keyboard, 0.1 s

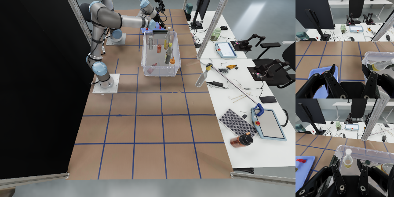R 170 714 1288, 69 71 13, 18 0 -98, 64. L 182 660 1538, 64 76 1, 1 0 -100, 88. Camera 995, -1 87 49, 100 1 0

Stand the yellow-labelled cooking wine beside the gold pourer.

R> d2 f1
